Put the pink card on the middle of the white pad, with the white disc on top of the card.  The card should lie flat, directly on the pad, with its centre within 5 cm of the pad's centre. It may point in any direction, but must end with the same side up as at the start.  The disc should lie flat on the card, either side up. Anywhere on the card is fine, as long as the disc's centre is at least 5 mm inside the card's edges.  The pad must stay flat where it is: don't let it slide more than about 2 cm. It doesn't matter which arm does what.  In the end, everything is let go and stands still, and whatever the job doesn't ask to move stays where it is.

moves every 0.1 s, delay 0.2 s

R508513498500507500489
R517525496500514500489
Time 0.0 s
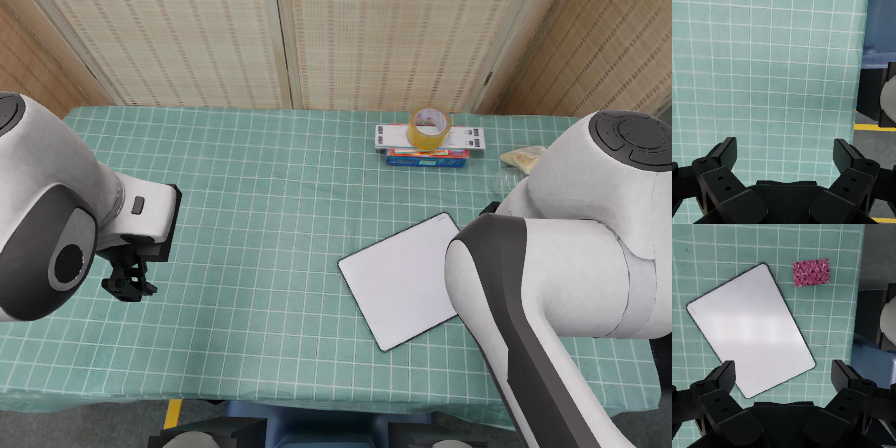C567 R557646291499600498499498400085e556558174 L432644295499600498498498400085e431558178

R529544492500528500489
R538559489500538500500
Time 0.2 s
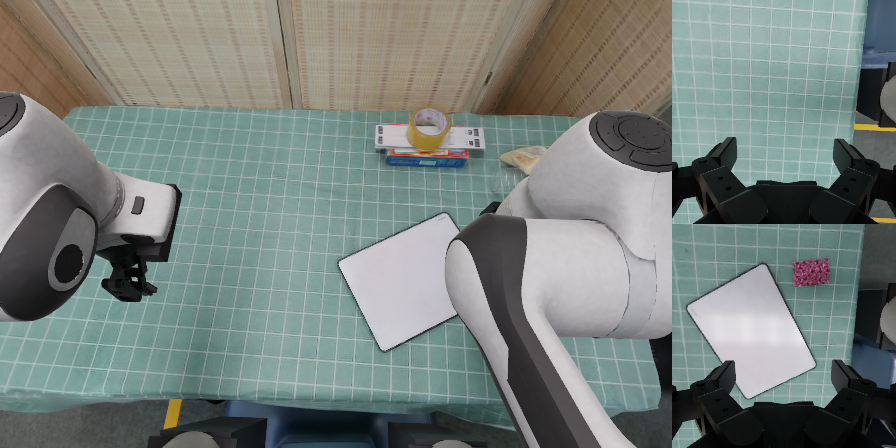C567 R558646291499600498497498400080e555558174 L432644295499600498498498400085e431558178

R543570485499544500500
R544574482499547500500
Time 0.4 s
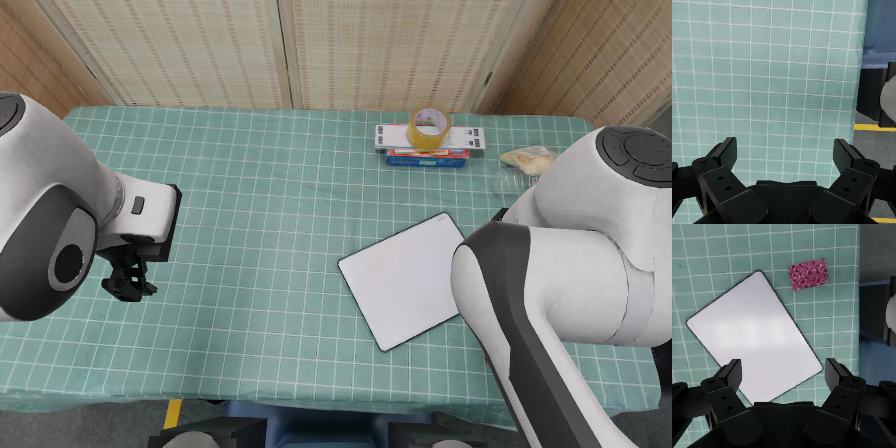C567 R562651290499600499483499401074e554558175 L432644295499600498498498400085e431558178

R542576480498548500500
R539576480498548500500
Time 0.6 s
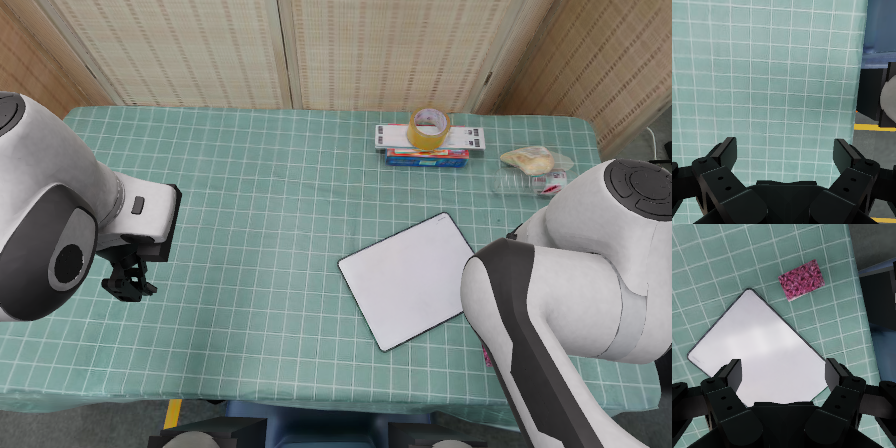C567 R568661288499600500462500407074e551557177 L432644295499600498498498400085e431558178

R533573481498548500500
R527571483498549500500
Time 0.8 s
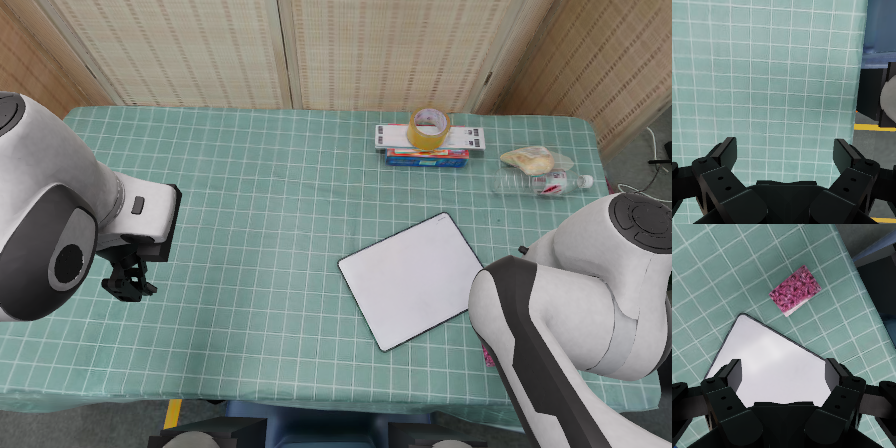C567 R575671286499600501441500419074e549555182 L432644295499600498498498400085e431558178

R518567488498549501500
R510563492499549501500
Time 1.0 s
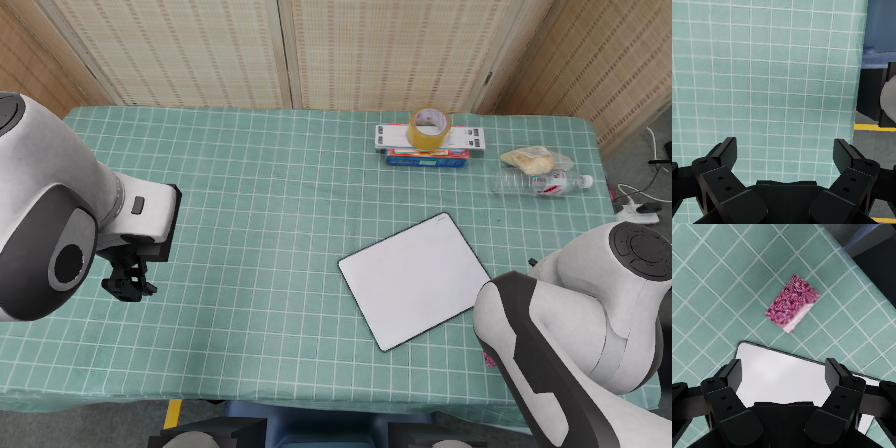C567 R581681283500600501423501436074e549553189 L432644295499600498498498400085e431558178

R504556496498541501500
R501551498498534501500
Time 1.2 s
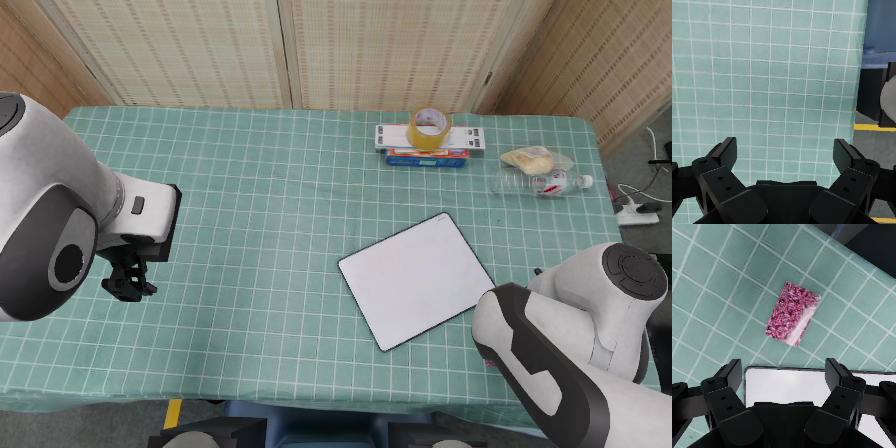C567 R584690281501600502410501457074e551551198 L432644295499600498498498400085e431558178

R499542499498522502500
R499534500499513502500
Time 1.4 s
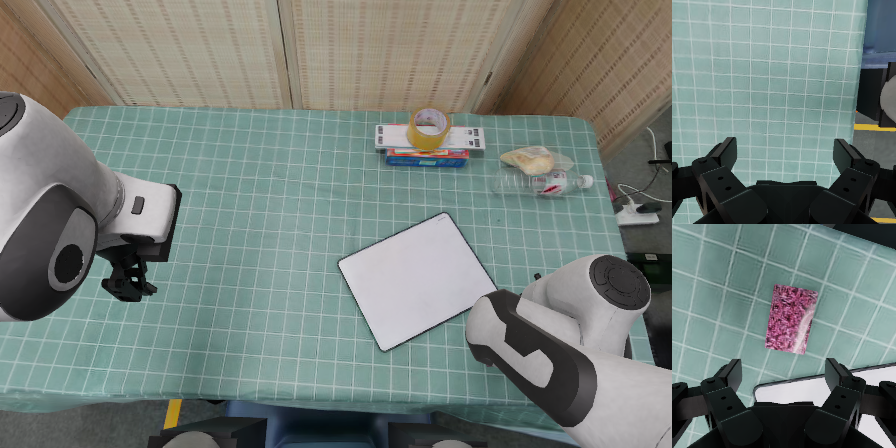C567 R585697280501600502403502476074e554550208 L432644295499600498498498400085e431558178

R499526500499507502500
R500520501499505501500
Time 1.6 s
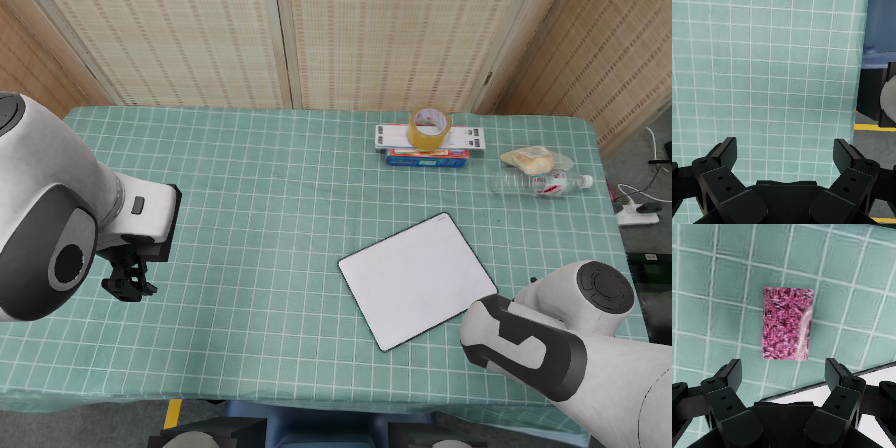C567 R585703279501600501401501486074e557550216 L432644295499600498498498400085e431558178

R500516500499504501500
R500514500
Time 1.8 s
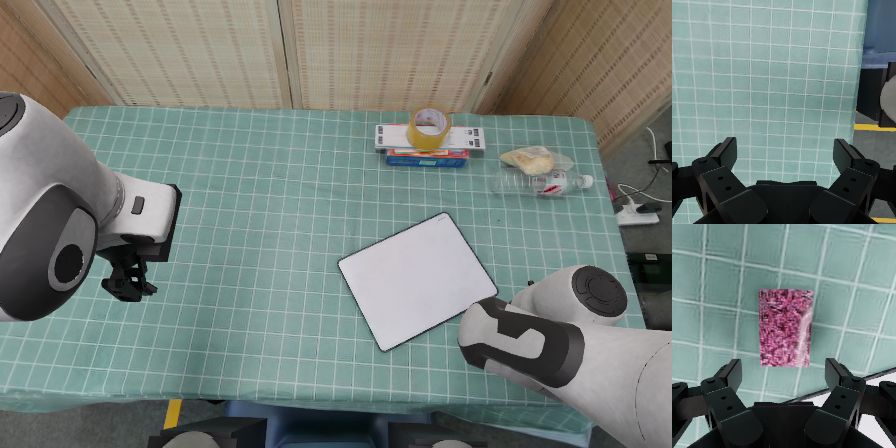C567 R585706279501600501401501489074e560551221 L432644295499600498498498400085e431558178

R500513499
R500513499
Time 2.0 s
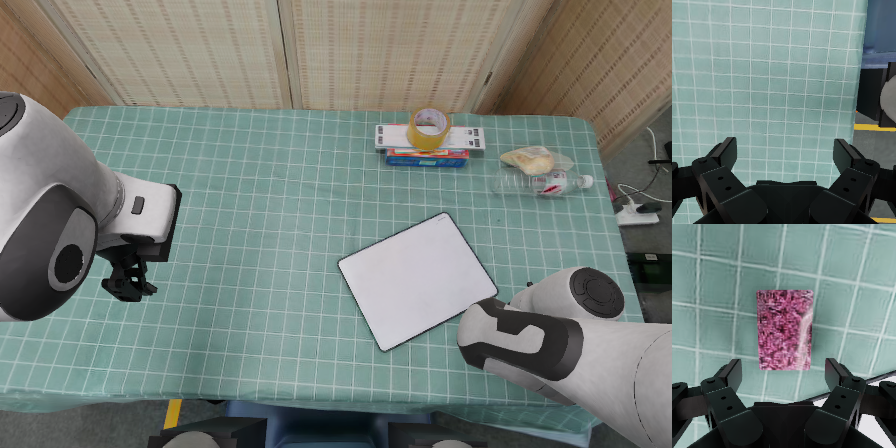C567 R585708279500600501400500490074e561551223 L432644295499600498498498400085e431558178

R500513499
R500513499
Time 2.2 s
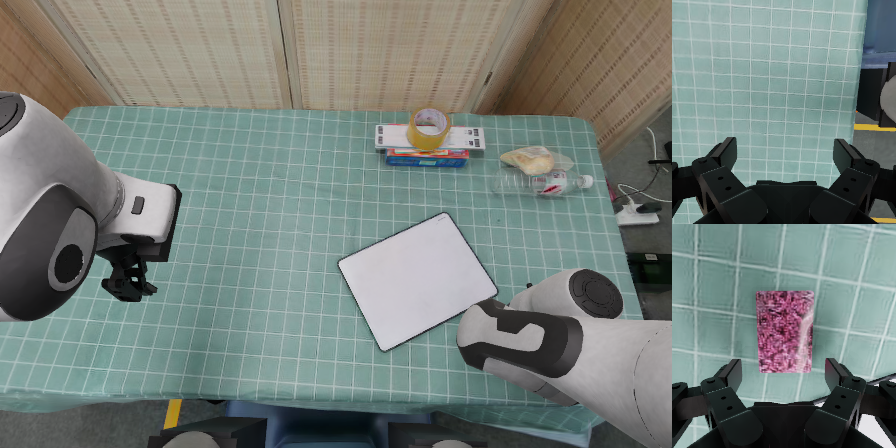C567 R585709278500600501400500491074e562551225 L432644295499600498498498400085e431558178

R499513498
R499513498
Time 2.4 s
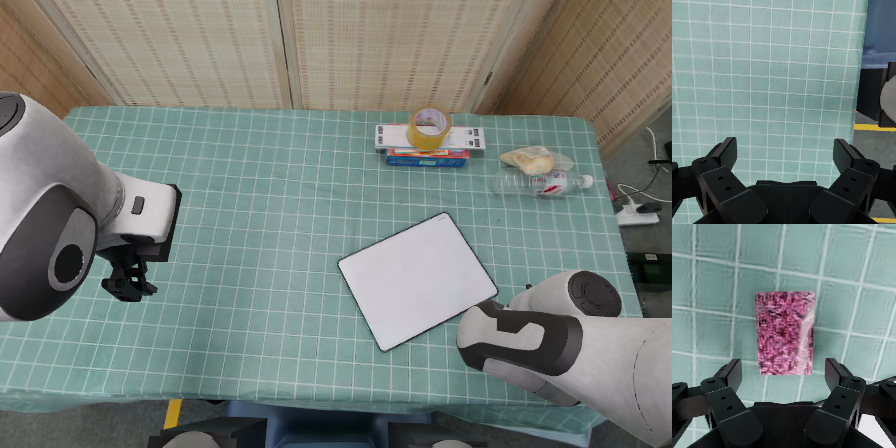C567 R585710278500600501400500491074e563552226 L432644295499600498498498400085e431558178

R500512499
R500511499
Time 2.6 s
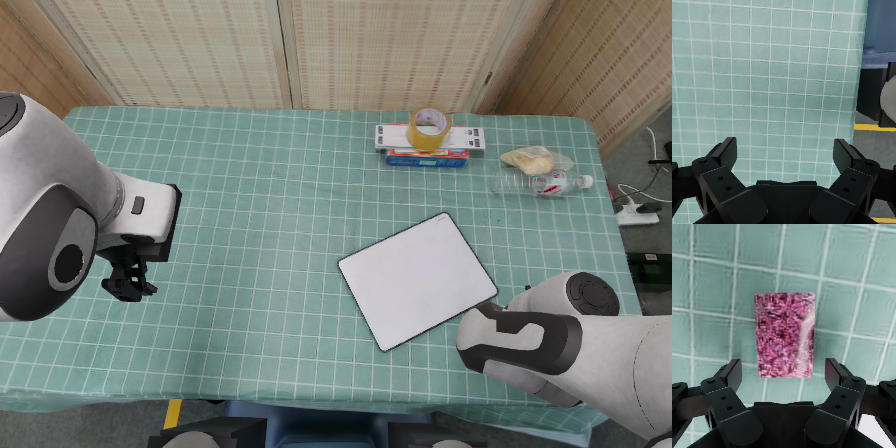C567 R585711278500600501400500491074e563552227 L432644295499600498498498400085e431558178

R501509499
R501507499
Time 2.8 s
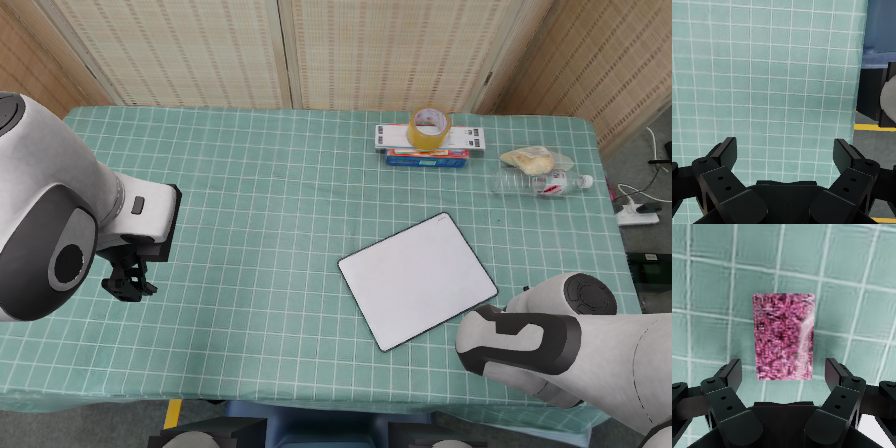C567 R585712278500600501400500491074e564552228 L432644295499600498498498400085e431558178

R501506500
R502505500
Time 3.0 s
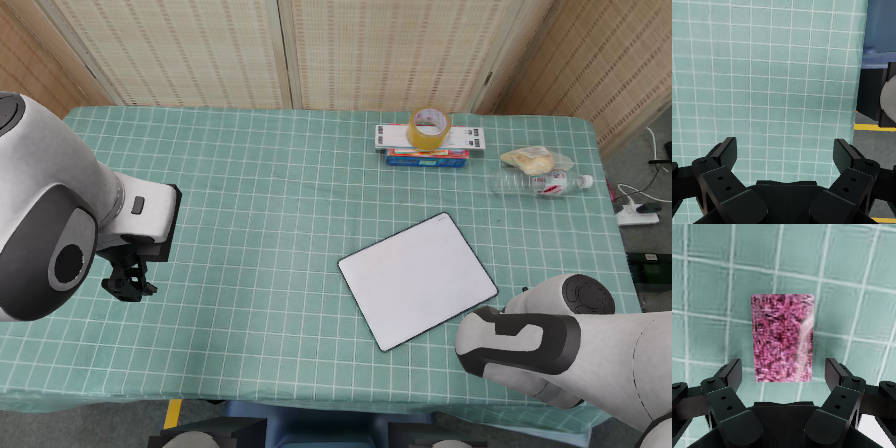C567 R584712278500600500400500491074e565553229 L432644295499600498498498400085e431558178

R502505500
R502505500
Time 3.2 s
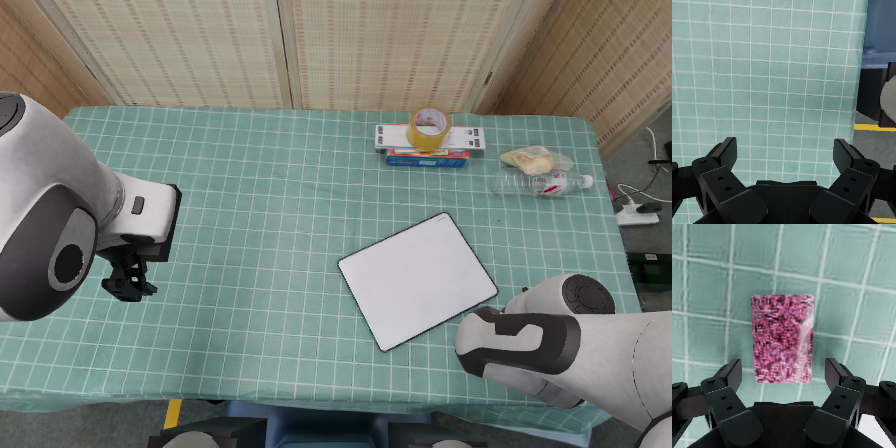C567 R584713278500600500400500491074e565553229 L432644295499600498498498400085e431558178

R501505500
R500503500
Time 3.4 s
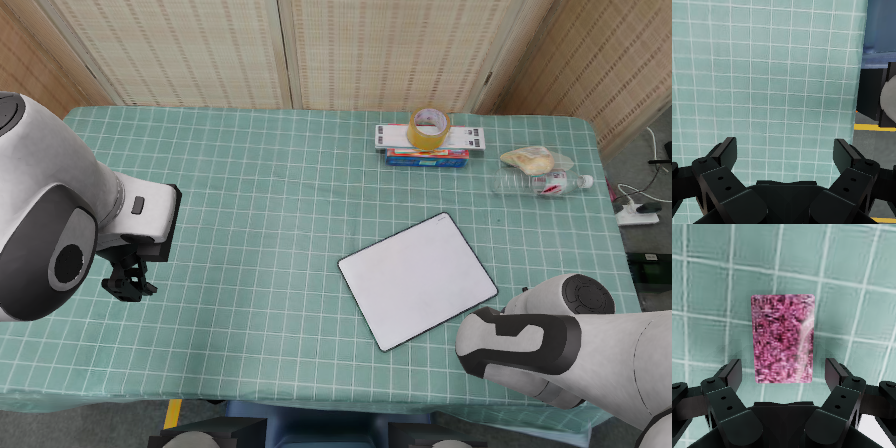C567 R585713278500600500400500491074e565553230 L432644295499600498498498400085e431558178

hold
hold
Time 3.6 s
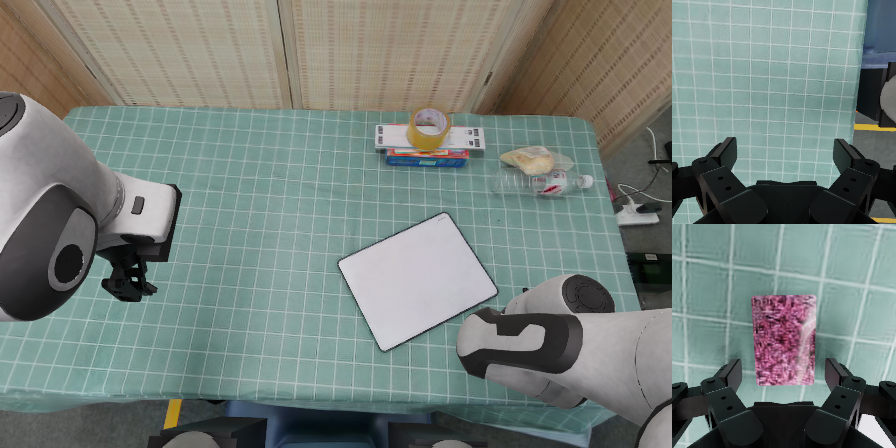C567 R585714277500600500400500492074e566553231 L432644295499600498498498400085e431558178

hold
hold
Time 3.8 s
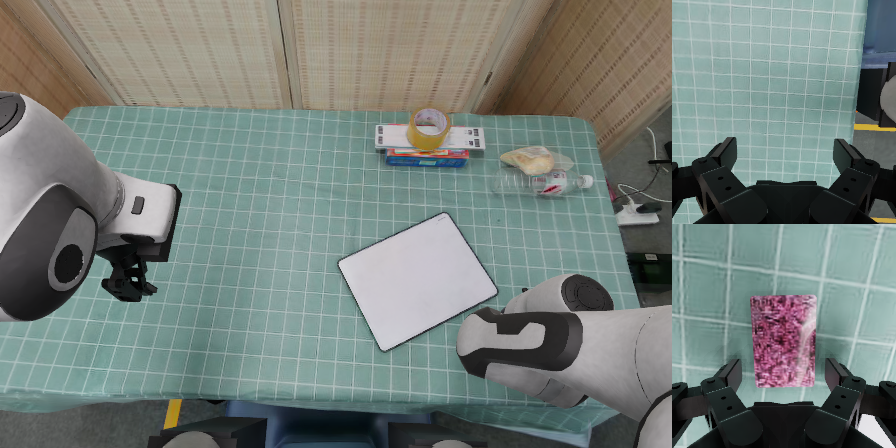C567 R585714277500600500400500492074e567553231 L432644295499600498498498400085e431558178

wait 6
R499500500
R498502500
R498502500
R499503500
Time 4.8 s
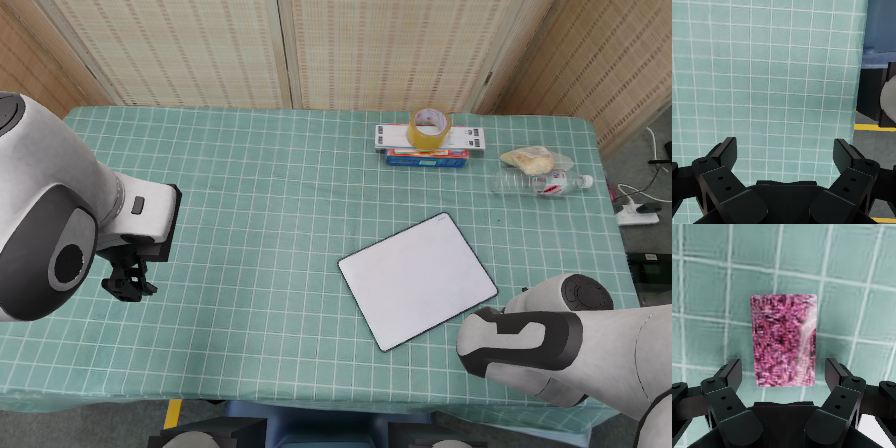C567 R585714278500600500400500492074e567553232 L432644295499600498498498400085e431558178

R499503499
R499503499
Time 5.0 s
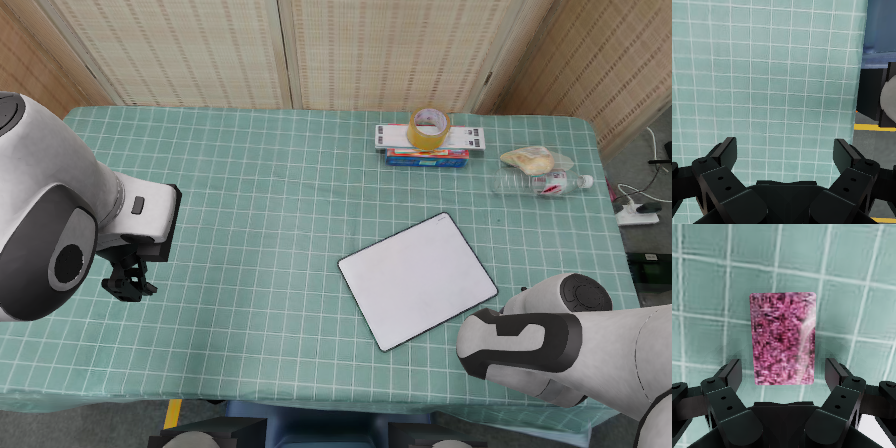C567 R585714278500600500400500492074e567553232 L432644295499600498498498400085e431558178

R499503499
R499503499
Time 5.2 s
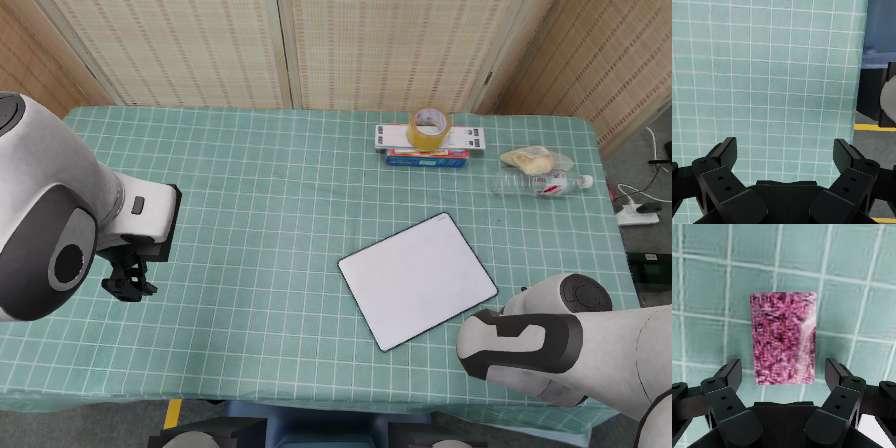C567 R585714278500600500400500492074e567553232 L432644295499600498498498400085e431558178

R498503499
R498503499
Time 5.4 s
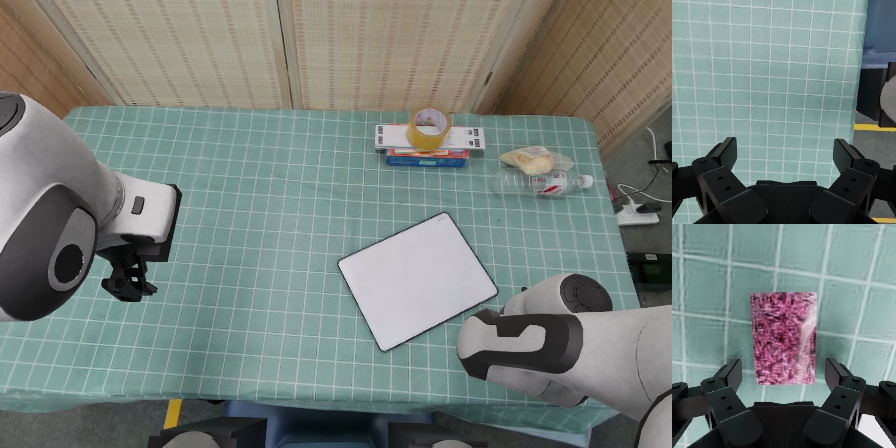C567 R585714278500600500400500492074e567553231 L432644295499600498498498400085e431558178

R497503499
R498502499
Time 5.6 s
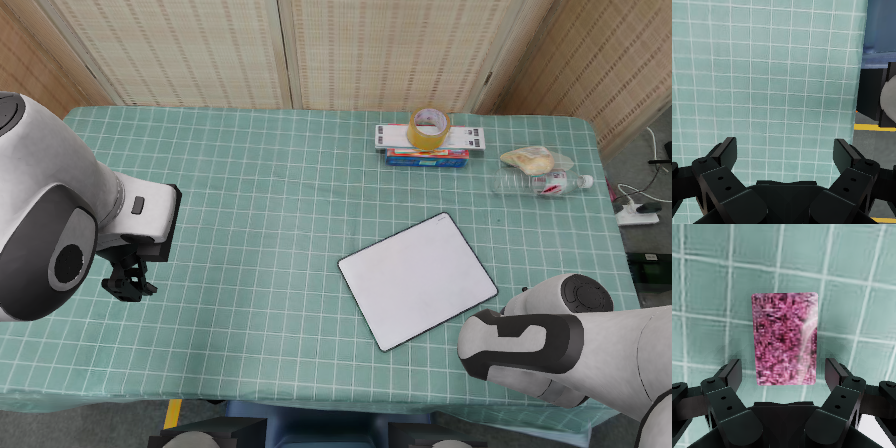C567 R585714278500600500400500492074e567553232 L432644295499600498498498400085e431558178

R499502499
hold
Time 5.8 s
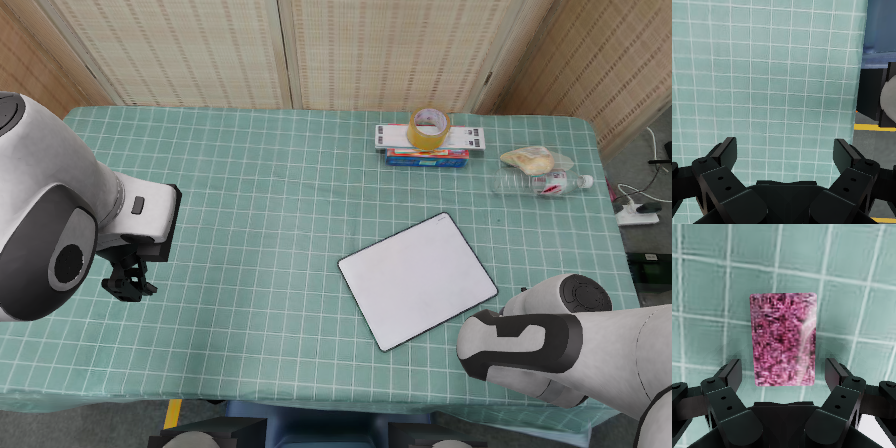C567 R585715278500600500400500492074e567554232 L432644295499600498498498400085e431558178

R500500500500499500464
R500499500500499500464
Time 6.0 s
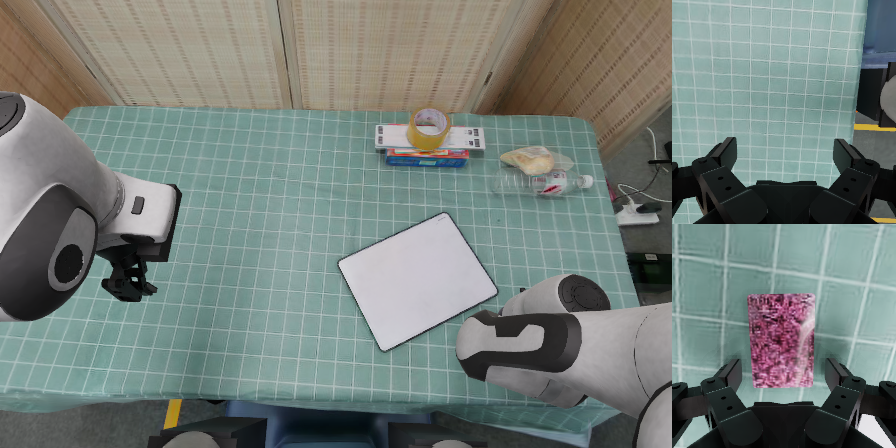C567 R584715278500600500400500492074e567554233 L432644295499600498498498400085e431558178

R500499501500499500464
R500498500500500500478
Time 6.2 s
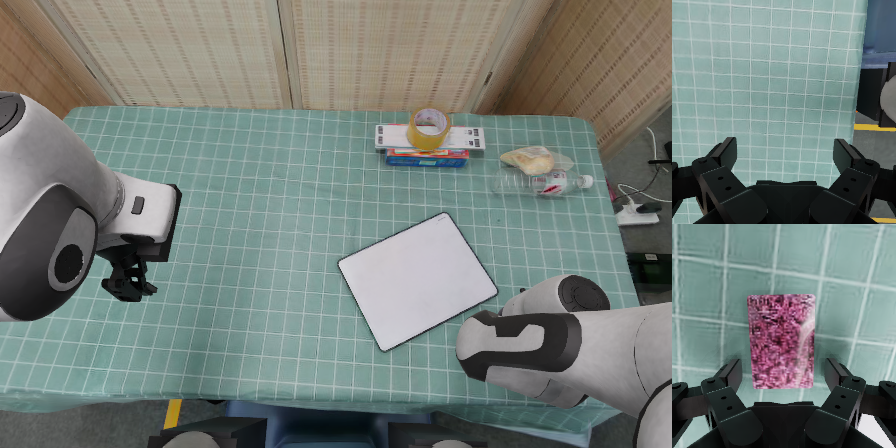C567 R584715278500600500400500492067e567554232 L432644295499600498498498400085e431558178

R500500500500500500485
R500500500500500500485
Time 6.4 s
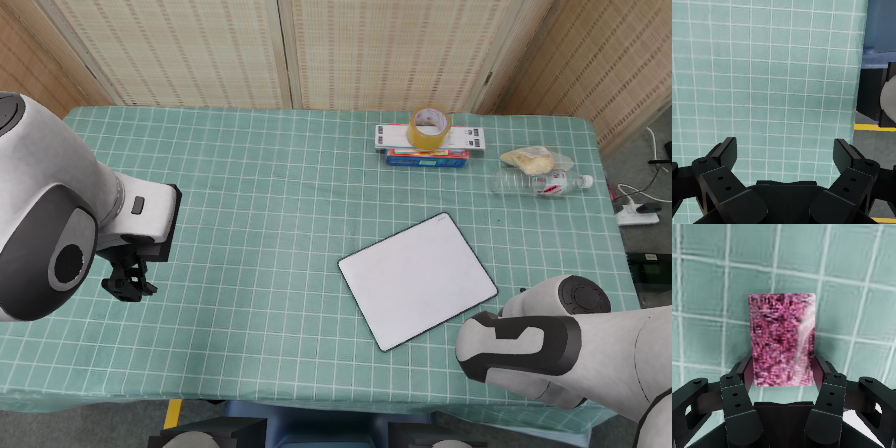C567 R584714278500600501400500492053e567553232 L432644295499600498498498400085e431558178

R500500500500500500485
hold
R498490502
R497481505
R485476520
R475471534500498500490
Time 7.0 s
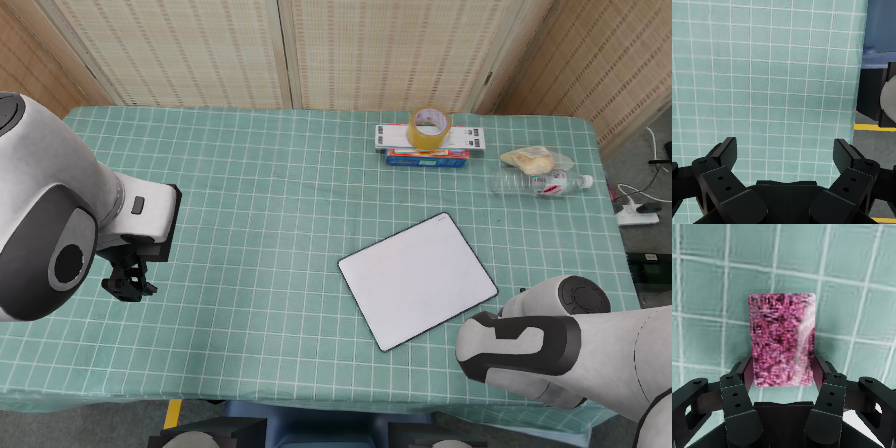C567 R584714278500600501400500492053e566553231 L432644295499600498498498400085e431558178

R460473551501497500490
R448477561500497500490
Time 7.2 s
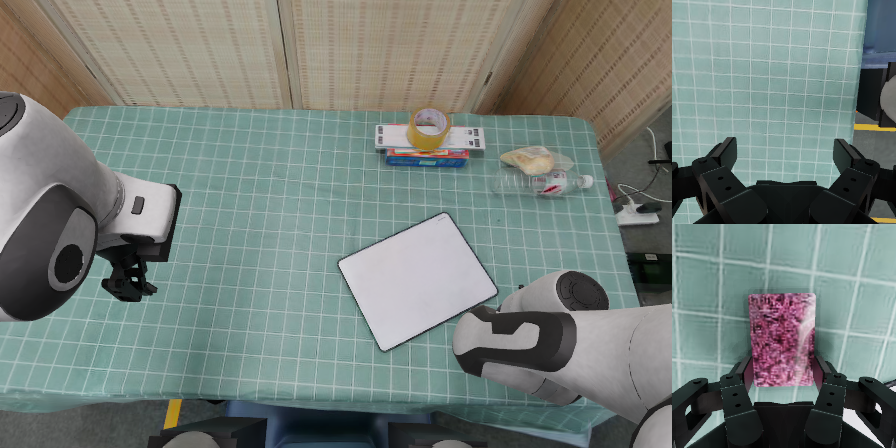C567 R582713280500600500400500492053e564553230 L432644295499600498498498400085e431558178

R441484561
R439490558499498501490
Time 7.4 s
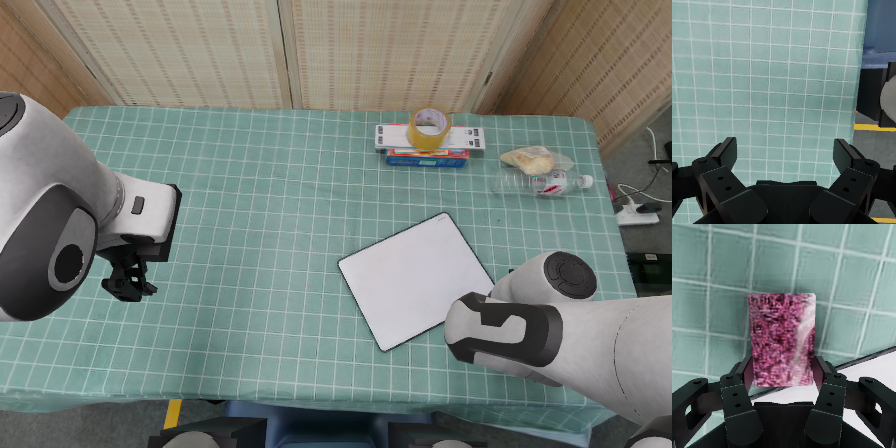C567 R577709287500600501400501490053e561552229 L432644295499600498498498400085e431558178

R444497550
R449502544498498501490
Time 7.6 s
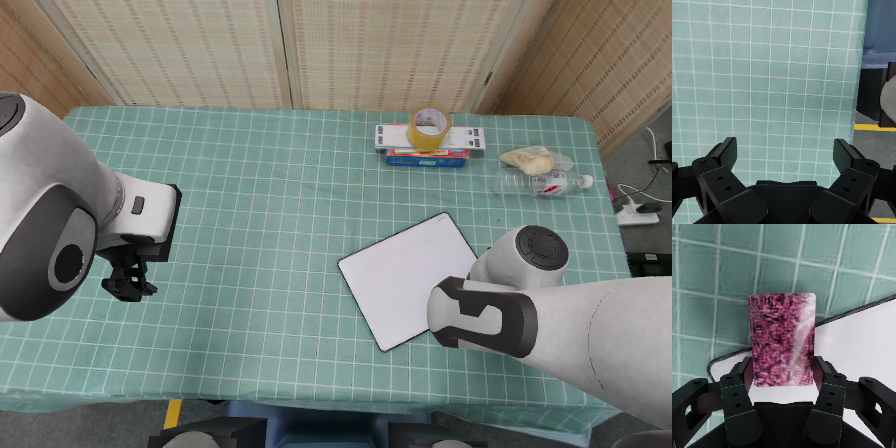C567 R568706297501600502401501489053e559552230 L432644295499600498498498400085e431558178

R457506536497498501490
R463508531497498501490
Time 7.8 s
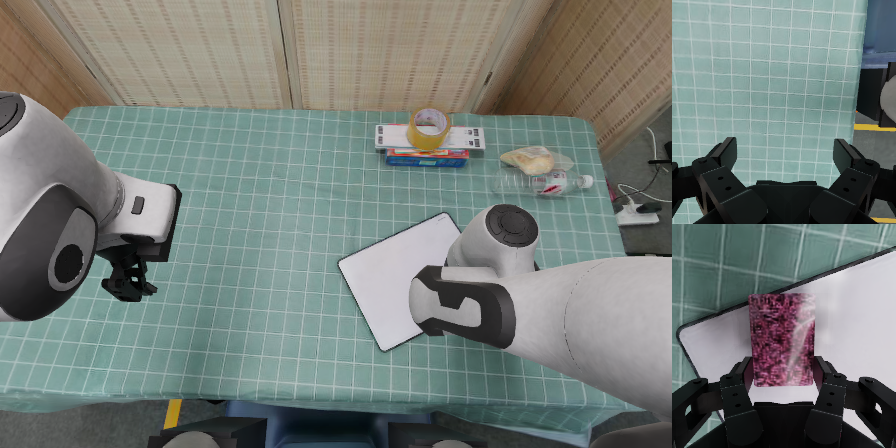C567 R559705304501600503401501488053e558553233 L432644295499600498498498400085e431558178

R473510524497499501490
R481512518
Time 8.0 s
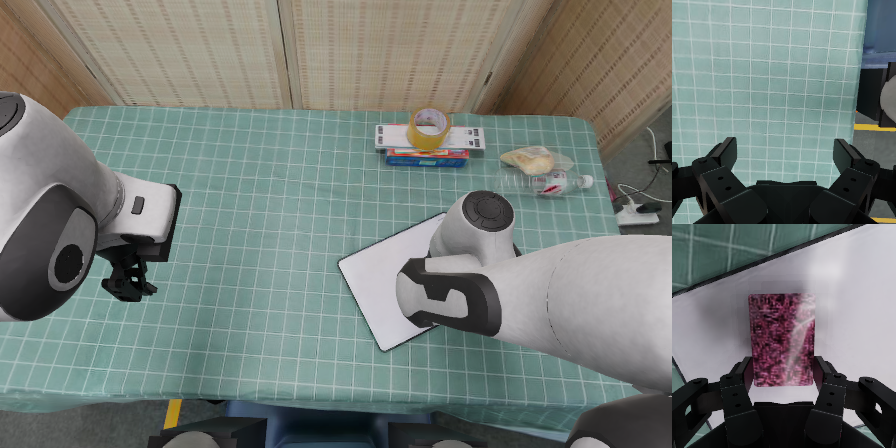C567 R552706309500600502401501487053e558554237 L432644295499600498498498400085e431558178

R490511511
R497510507
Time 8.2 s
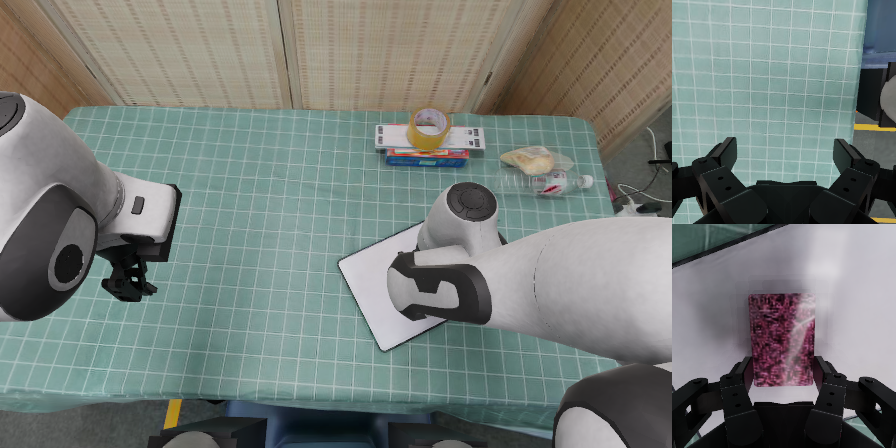C567 R548707312500600502401500486053e558556241 L432644295499600498498498400085e431558178

R501507505
R502505505
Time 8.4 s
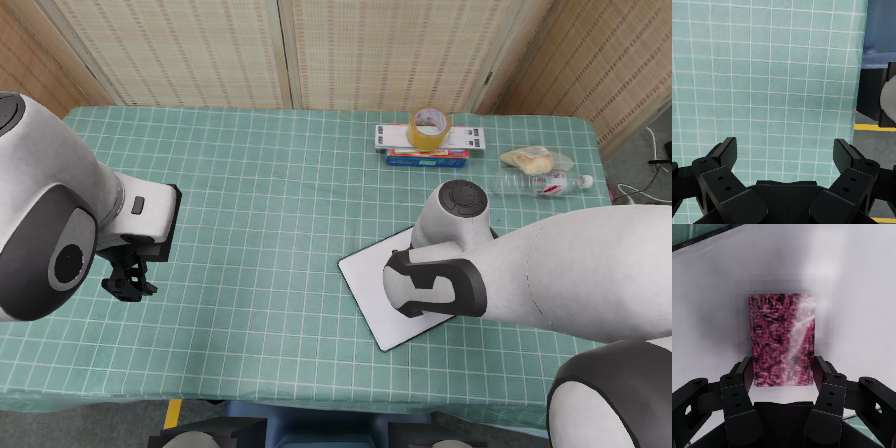C567 R546709313499600501401499486053e559557244 L432644295499600498498498400085e431558178

R501504505
R500503506
